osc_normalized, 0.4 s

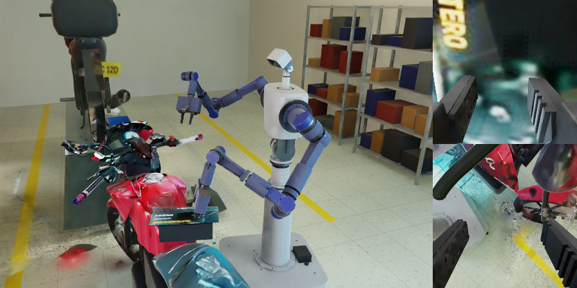R 485 -257 1144, 23 39 -89, 85 -53 -1, 50. L 491 524 955, 26 -2 -97, -6 -100 1, 28. Base. Head 15 45. Camera 583 1928 1800, -12 -93 -34, -99 13 0

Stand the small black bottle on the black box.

[0.000, 0.000, 0.000, 0.000, 0.000, 0.000, -0.21, 0.047, -0.130, 0.414, -0.008, -0.040, -0.028, -0.36, 0.000, 0.000, 0.000, 0.000, 0.000]
